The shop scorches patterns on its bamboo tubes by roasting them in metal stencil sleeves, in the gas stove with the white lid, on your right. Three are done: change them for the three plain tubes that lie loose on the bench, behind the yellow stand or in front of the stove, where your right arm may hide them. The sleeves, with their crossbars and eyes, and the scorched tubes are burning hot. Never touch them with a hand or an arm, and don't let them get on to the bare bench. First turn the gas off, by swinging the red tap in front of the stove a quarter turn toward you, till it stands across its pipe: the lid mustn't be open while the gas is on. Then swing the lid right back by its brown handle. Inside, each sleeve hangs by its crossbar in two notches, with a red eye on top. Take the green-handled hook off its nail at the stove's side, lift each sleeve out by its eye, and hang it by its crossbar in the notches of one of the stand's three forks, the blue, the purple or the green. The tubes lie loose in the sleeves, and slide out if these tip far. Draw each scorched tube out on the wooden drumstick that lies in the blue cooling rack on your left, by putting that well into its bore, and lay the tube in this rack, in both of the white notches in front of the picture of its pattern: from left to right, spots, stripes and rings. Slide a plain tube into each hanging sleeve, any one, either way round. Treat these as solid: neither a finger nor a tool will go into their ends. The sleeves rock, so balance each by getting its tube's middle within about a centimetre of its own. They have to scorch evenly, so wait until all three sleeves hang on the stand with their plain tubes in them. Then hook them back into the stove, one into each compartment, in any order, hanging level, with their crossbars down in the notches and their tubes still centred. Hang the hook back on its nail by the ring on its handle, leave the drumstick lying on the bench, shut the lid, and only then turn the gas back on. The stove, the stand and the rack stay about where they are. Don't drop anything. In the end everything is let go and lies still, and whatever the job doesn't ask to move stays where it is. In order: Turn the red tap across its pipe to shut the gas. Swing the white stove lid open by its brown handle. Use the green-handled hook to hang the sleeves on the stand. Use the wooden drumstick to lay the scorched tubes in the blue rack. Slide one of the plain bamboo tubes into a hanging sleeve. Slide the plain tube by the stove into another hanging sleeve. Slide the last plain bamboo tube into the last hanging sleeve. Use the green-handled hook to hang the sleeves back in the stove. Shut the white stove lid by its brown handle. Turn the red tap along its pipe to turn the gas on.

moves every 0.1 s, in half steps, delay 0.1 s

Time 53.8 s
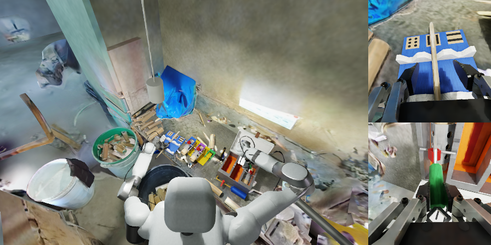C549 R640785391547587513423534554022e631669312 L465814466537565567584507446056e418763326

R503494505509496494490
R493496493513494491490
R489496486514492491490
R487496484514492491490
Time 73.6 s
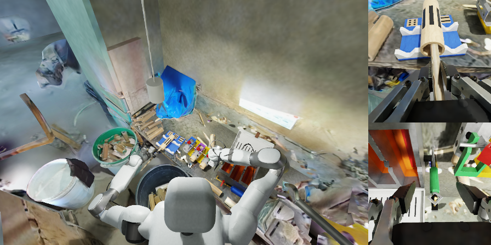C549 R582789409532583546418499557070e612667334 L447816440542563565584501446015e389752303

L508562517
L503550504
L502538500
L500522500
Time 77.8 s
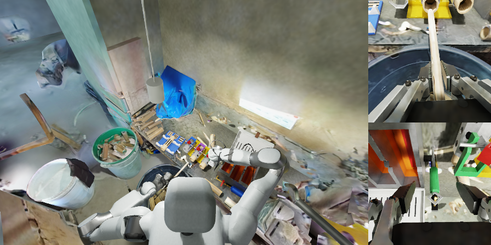C549 R582789409532583546418499557070e612667334 L490818379555563554576489436015e384751275

hold
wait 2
L511504516
L524508530
L541508551502500498490
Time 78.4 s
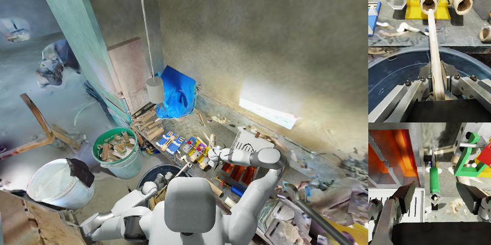C549 R582789409532583546418499557070e612667334 L493819382555563554576489436015e387755278

L554508566
L563504577
L566500582e556540582
L566496584e553528589
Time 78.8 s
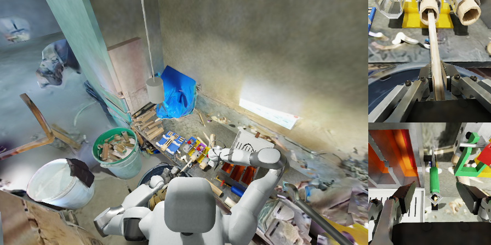C549 R582789409532583546418499557070e612667334 L505820396556562555576488436015e398765289

L564498583
L553498569
L540498557
L519490533e507488545
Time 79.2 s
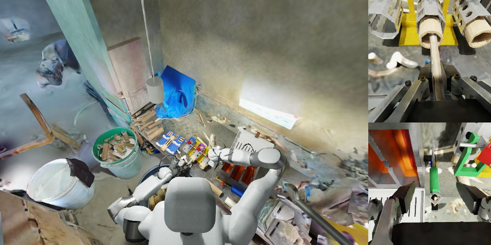C549 R582789409532583546418499557070e612667334 L517819410556563555576489436015e407769303

L509480513e486476533
L495488505
L500494500
hold
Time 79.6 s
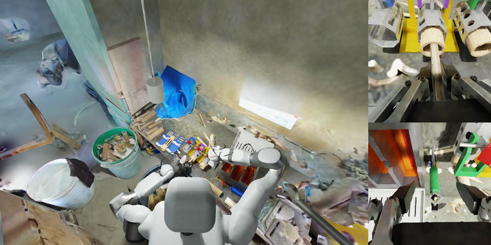C549 R582789409532583546418499557070e612667334 L518817411556563555576489436015e407767308

hold
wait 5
L490500490
L479500478
L460502455502498500490
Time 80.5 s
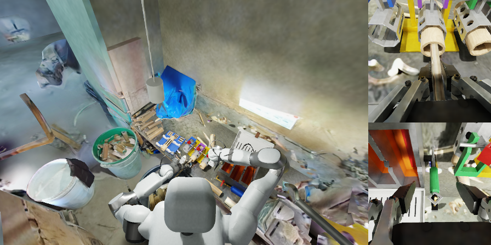C549 R582789409532583546418499557070e612667334 L516816410555563555576489436015e404765306

L448500437e432458459
L444504426e424444458
L443502424
L445502423
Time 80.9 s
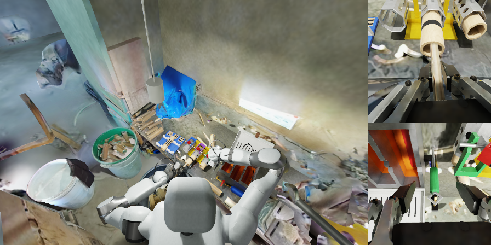C549 R582789409532583546418499557070e612667334 L504816397555562556576490436015e392757297

L443502424
L449502431
L456502436
L470502453
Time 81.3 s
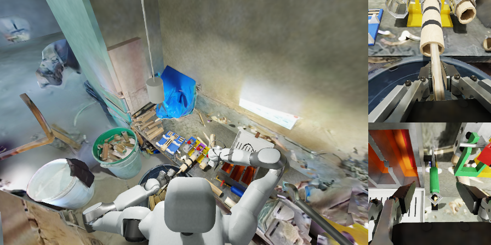C549 R582789409532583546418499557070e612667334 L493816384555562556577490436015e382747288

L481502469
L493500485
L499500494
hold
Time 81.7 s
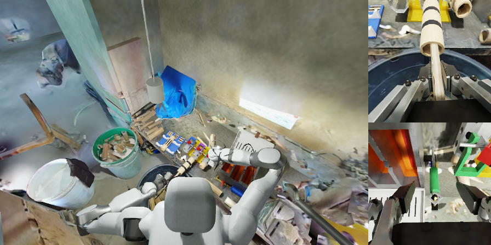C549 R582789409532583546418499557070e612667334 L490816380555562556576490436015e379742285

hold
L486500511
L470498524502500502490
L426496558505500505490
L402494577507500507490
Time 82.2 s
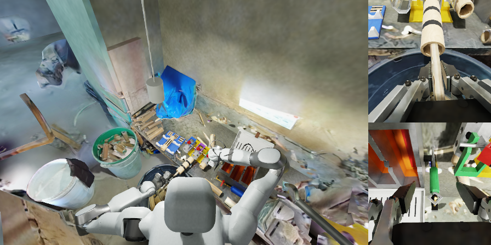C549 R582789409532583546418499557070e612667334 L485816383557561555575490435015e377739285

L377494599510496508490
L379494596509498506490
L392494610508494509490
L410492619506488509490
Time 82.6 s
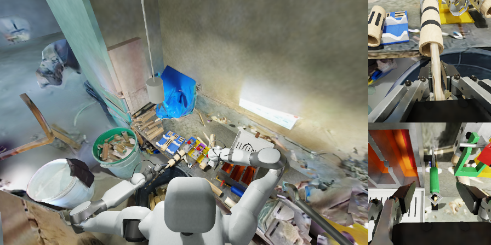C549 R582789409532583546418499557070e612667334 L462815403552561559576497435015e377737288

L466486621505484503490e535560540
L501490622502482502490e550578555
L526514597500486500490
L522538575498490502490
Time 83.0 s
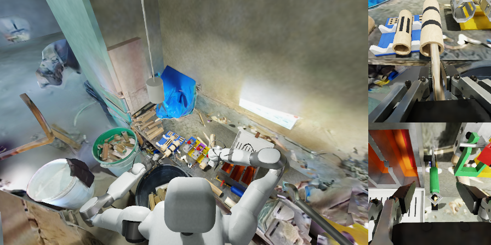C549 R582789409532583546418499557070e612667334 L461814425545561566583500444015e383746296

L514558540496494503490
L506560519
L497550507
L498538500
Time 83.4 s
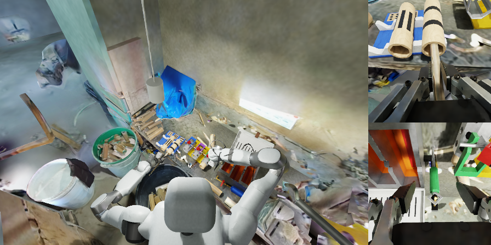C549 R582789409532583546418499557070e612667334 L463824431542562566584500446015e390753302

L498522500
L500514498
L502506498
L502504498
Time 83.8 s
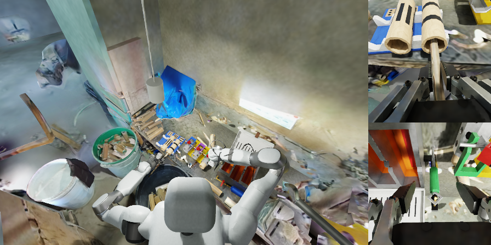C549 R582789409532583546418499557070e612667334 L462826431542562566584500446015e391754302

L502504498
L502504498
L502504498
L502504498
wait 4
L488502482
L474500462
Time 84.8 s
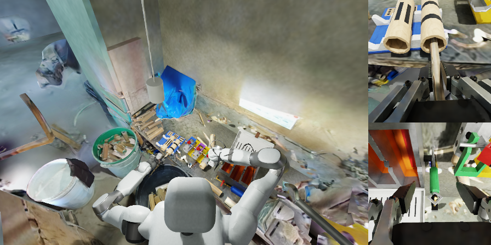C549 R582789409532583546418499557070e612667334 L463827429543562566584500446015e389753300

L450500435
L440498414
L435502403
L439500402
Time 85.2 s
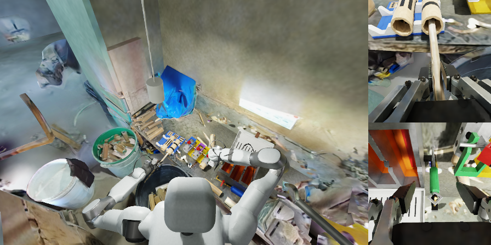C549 R582789409532583546418499557070e612667334 L451827414542562566584500446015e381744290

L447498411
L454498417498504500490
L495480434498514498490
L530462447498522500490e484456483
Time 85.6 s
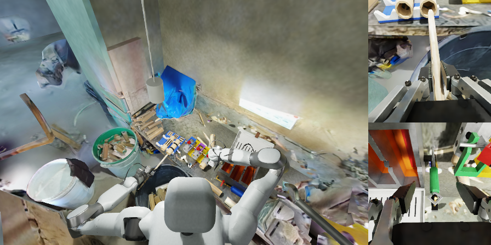C549 R582789409532583546418499557070e612667334 L444826397545563563582499442015e374732281

L579460447497516495490e493482487
L606472439494510489490
L627482431491506486490
L628488435489502486490
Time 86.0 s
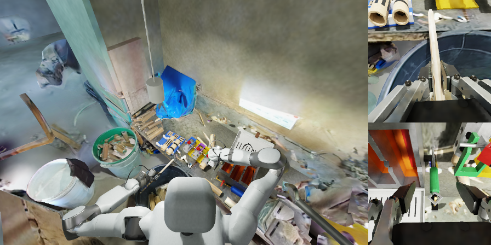C549 R582789409532583546418499557070e612667334 L462820386553563557577493437015e373730279

L631490432489502486490
L627490433491502486490
L627490433489502486490
L627490433489502486490e540576484
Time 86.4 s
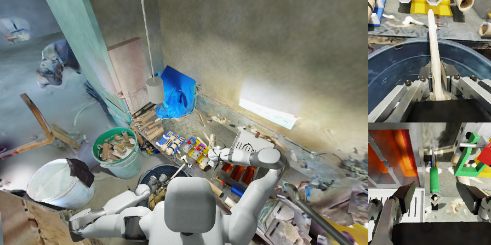C549 R582789409532583546418499557070e612667334 L487820372559562552576481437015e378741278

L619488443493502487490e545578481
L606492450494500491490
L573496467
L552494477
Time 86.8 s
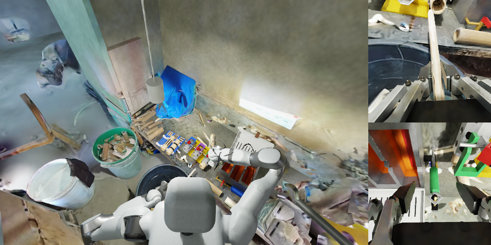C549 R582789409532583546418499557070e612667334 L508818362563561549574474438015e385753275

L521498492
L507496496
L498500502
hold
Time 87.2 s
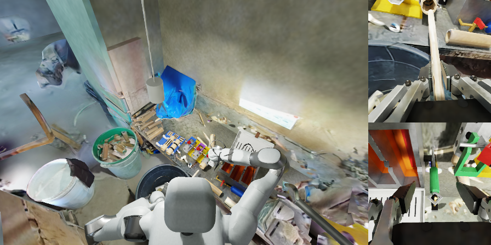C549 R582789409532583546418499557070e612667334 L511818361563561549574474438015e389758276

L511504516
L525506532502500500490
L542506555504498499490
L553510569
L563504579
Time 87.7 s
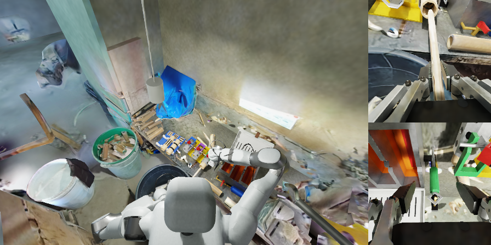C549 R582789409532583546418499557070e612667334 L519820370563560550574474438015e396765282

L564500585
L565496587e562532581
L562498585e559520586
L551498571
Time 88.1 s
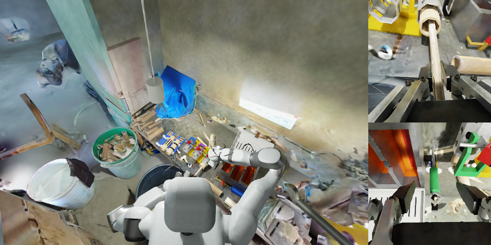C549 R582789409532583546418499557070e612667334 L533819386563560550574474438015e409773294

L542496557
L521490534
L508480517e491482537
L499484506e483480526
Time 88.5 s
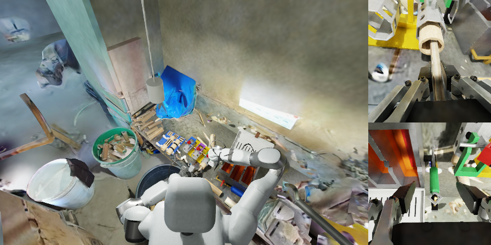C549 R582789409532583546418499557070e612667334 L539817393563560550574473439015e416775303

L497492505
hold
L498498502
L497496505
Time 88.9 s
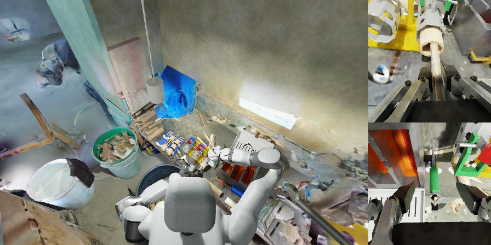C549 R582789409532583546418499557070e612667334 L539817393562560550574475438015e413773304

L497496505
L497496505
L498496502
L498496502
L498496502
L498498502
L498498502
L498498502
L488496492
L479496480
L462500455
L448500437e432464465
L442500428e423454461
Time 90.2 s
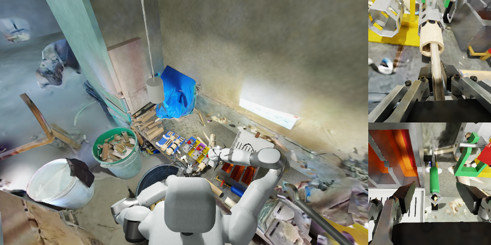C549 R582789409532583546418499557070e612667334 L531816386562560551575474438015e406769299

L444500426
L445500423
L443500424
L451500428
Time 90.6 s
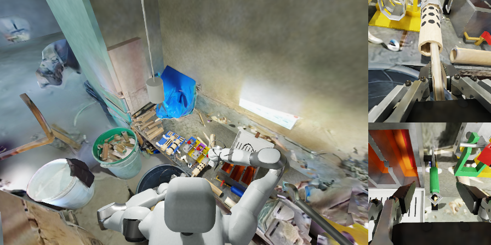C549 R582789409532583546418499557070e612667334 L519816372562559551575475438015e392760291

L456502434
L470500453
L481502467
L493498485
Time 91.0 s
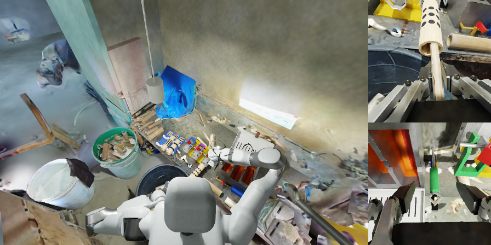C549 R582789409532583546418499557070e612667334 L512816363562560551574475438015e385752285

L498502492
hold
hold
L487498509
L473496520502500502490
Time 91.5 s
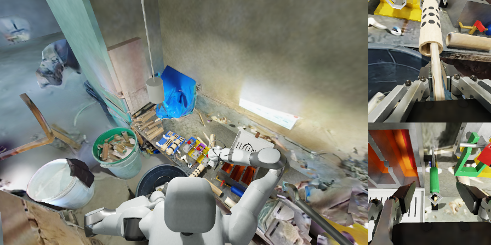C549 R582789409532583546418499557070e612667334 L511816362563560550574474438015e383750284

L438494554507498505490
L415490573509498506490
L394490589513498512490
L392488592513498512490
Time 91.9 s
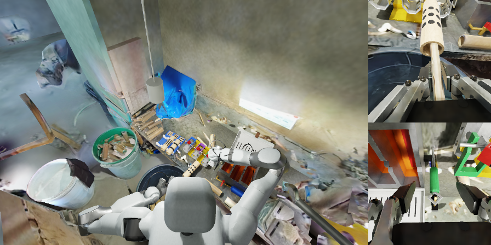C549 R582789409532583546418499557070e612667334 L496814374561559553575481436015e379742285

L387486595510498510490
L387486595510498510490
L385486597513498512490e489474498
L387486595512498510490e494482499
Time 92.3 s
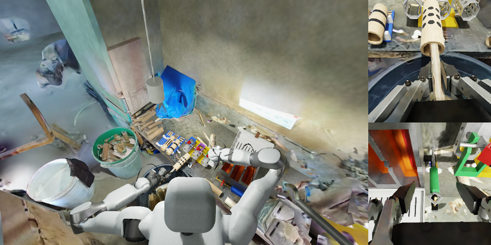C549 R582789409532583546418499557070e612667334 L475811391557559557575490435015e375733286

L385488597510494510490
L386490601508494511490
L400488608507494507490
L406490617505490505490
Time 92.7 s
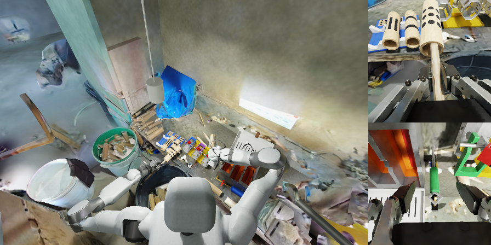C549 R582789409532583546418499557070e612667334 L454810410552559562577498436015e375733289

L419490623502488502490
L422488628500486502490
L428490625500486502490
L431488620502488500490e542540567
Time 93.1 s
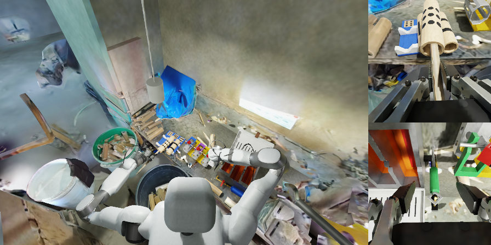C549 R582789409532583546418499557070e612667334 L440808434547560565581500442015e381740299

L446506595500490500490e541536559
L458518576498490500490
L483550548
L499572533
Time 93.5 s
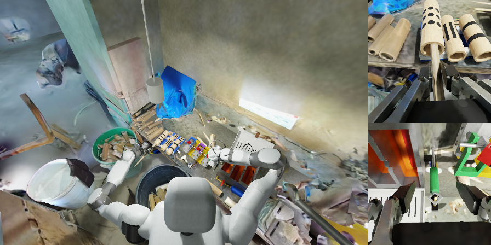C549 R582789409532583546418499557070e612667334 L432812450543560568584501446015e388746310

L503576514496500501490
L500560508
L495538507
L498530502
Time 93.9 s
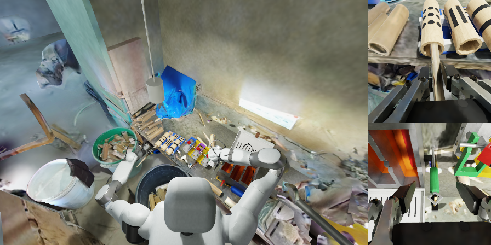C549 R582789409532583546418499557070e612667334 L433825452543561567584500445015e394750314

L498516500
L500508500
hold
hold
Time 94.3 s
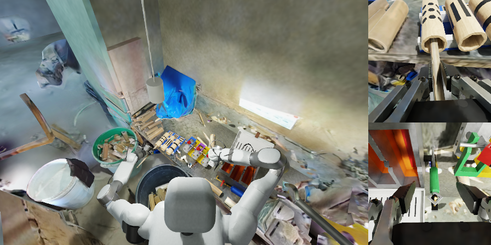C549 R582789409532583546418499557070e612668334 L433827452543561567584500446015e393751313

R495498507501508504500 L488502480
R493494514504518509500 L475502460
R486486531508534519500 L449504431
R482482540510546527500 L439502411
R481478549512550528500 L435504401
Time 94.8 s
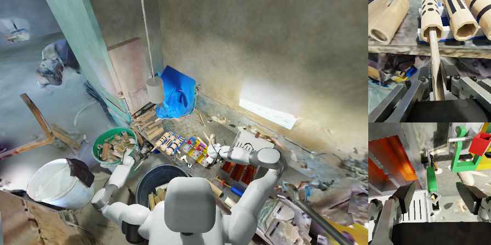C549 R579787413531585542435487575070e613670336 L425826439543561567584500446015e387747305

R481478549512550528500 L439504400
R479478549512550530500 L447502409
R479478549514550530500 L450500416
R481480547512552528500 L482466442504500497490
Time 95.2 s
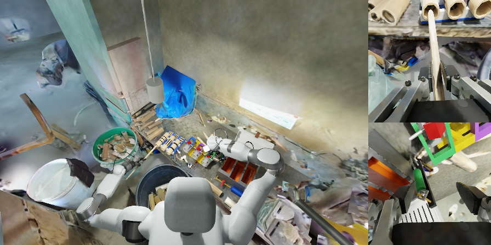C549 R575783422528588539471469591070e610672338 L413826421543560567584500446015e378739291

R479480545512552530500 L507434464509502494490e477456456
R495468556515552523500 L547422509516518487490e500502492
R506466558515558523500 L568428543519530482490
R506472558513558524500e426450509 L575432578522534477490
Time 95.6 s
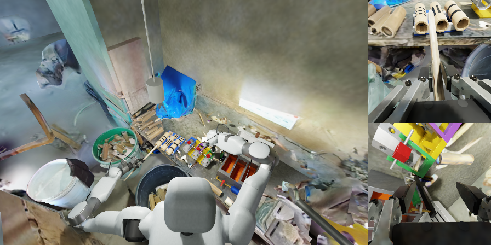C549 R568781429520591535515462591070e599663341 L422813420557550565576498435015e378738291

R505478552513552524500 L576432593524538477490
R503488544511550524500 L570440592522534479490
R502496538509552525500e459490510 L559446588518530480490
R506502538509552523500e462498514 L536464564511520485490
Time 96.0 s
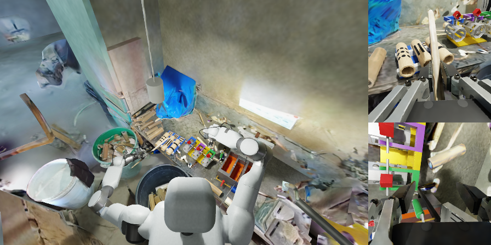C549 R566779437515593534556464574070e590659343 L440800435581529551553499415015e391748310

R512504536509550523500 L516478548507510493490
R511512532507550525500 L498494521
R506516527506552527500e495520513 L498498511
R504514528505552525500e489516515
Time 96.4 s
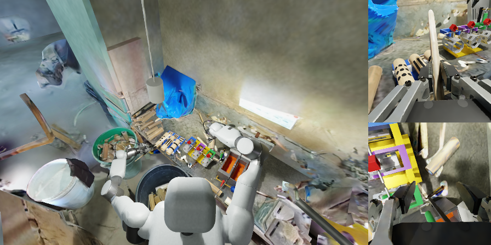C549 R567781444510594533586476544070e588661345 L442797441584525548549500413015e399750323

R508512531505550524500
R508516531505550525500
R506516531508552527500
R506524531507550525500
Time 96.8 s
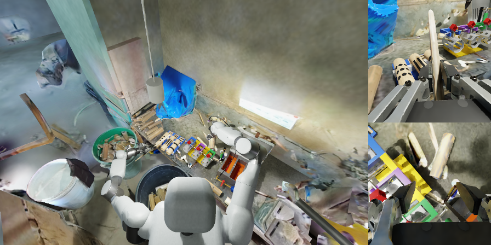C549 R568784450505594535600493507070e590667348 L442797441584525548549500413015e399750323

R508534529505548524500
R520570529504534518500e546594515
R528604529503522514500e544620517
R529622521500512510500
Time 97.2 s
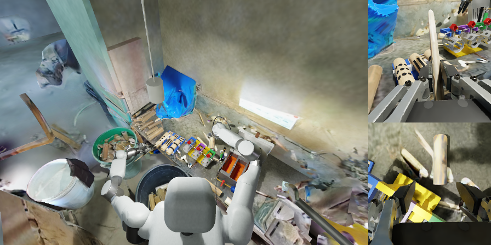C549 R572797456502593537598506481070e595681350 L442797441584525548549500413015e399750323

R528614519
R526578515e504584507
R520550510e512568500
R502520508
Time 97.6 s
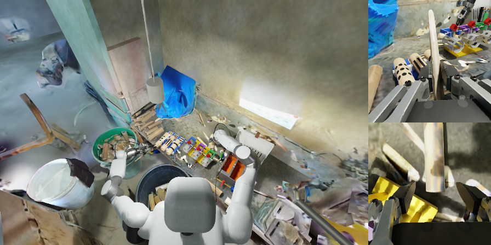C549 R577814459501593537598506480070e596697353 L442797441584525548549500413015e399749323

R497506505 Le494492501
R498498502 Le494492501
hold
hold
